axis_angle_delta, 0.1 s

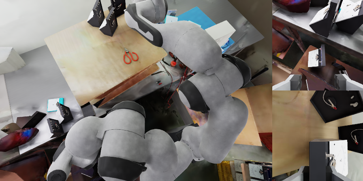R 759 -101 418, 44 0 -90, 90 4 44, 15. L 273 611 126, 37 20 -91, 47 -88 0, 46. Camera 157 209 1014, 30 -15 -94, -45 -89 0

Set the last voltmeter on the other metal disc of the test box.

right position: -7.6 -1.6 2.9; rotation: 0.00 0.96 0.27 10.0; gripper: 0.0
left position: 0.0 0.0 0.0; gripper: 4.7
